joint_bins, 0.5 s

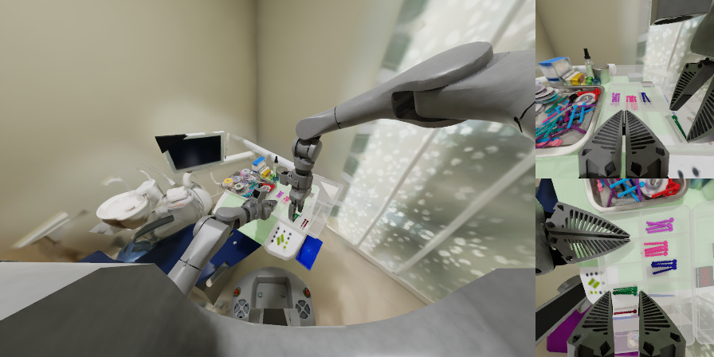R joints 20 -19 -128 -81 119 -60 -7, 247 -102 37, 0 0 -100, 75 -67 0, 61. L joints 92 14 17 -116 -3 41 -18, 323 -8 34, 72 -52 -47, -58 -81 1, 2. Base. Camera -222 25 586, 81 1 -59, 1 -100 0

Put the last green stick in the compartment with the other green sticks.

143 129 123 123 136 126 132 129 128 128 128 128 128 128 128 1 128 128 128
